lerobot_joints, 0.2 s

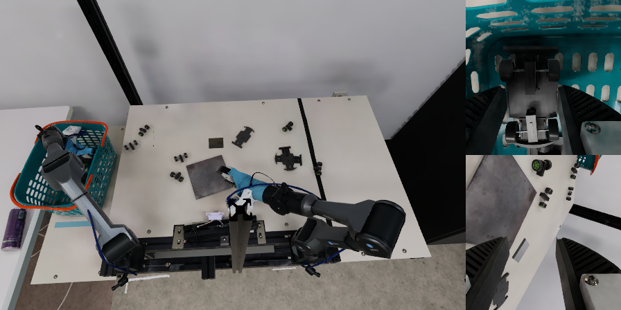R joints 50 65 -17 10 -14 -109, 214 -36 258, 58 65 -49, 18 48 86, 48. L joints 37 149 -120 -6 54 47, 443 600 44, 20 7 -98, -10 -99 -9, 49. Camera -172 -49 1061, 50 -2 -86, -5 -100 -1
{"right_j1.pos": 49.5, "right_j2.pos": 64.9, "right_j3.pos": -17.4, "right_j4.pos": 9.8, "right_j5.pos": -13.9, "right_j6.pos": -109.2, "right_grip.pos": 51, "left_j1.pos": 37.0, "left_j2.pos": 148.8, "left_j3.pos": -119.6, "left_j4.pos": -5.9, "left_j5.pos": 53.9, "left_j6.pos": 46.7, "left_grip.pos": 52}

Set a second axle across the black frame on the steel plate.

{"right_j1.pos": 49.5, "right_j2.pos": 64.9, "right_j3.pos": -17.4, "right_j4.pos": 9.8, "right_j5.pos": -13.9, "right_j6.pos": -109.2, "right_grip.pos": 51, "left_j1.pos": 37.2, "left_j2.pos": 148.6, "left_j3.pos": -119.0, "left_j4.pos": -5.9, "left_j5.pos": 53.1, "left_j6.pos": 46.9, "left_grip.pos": 38}
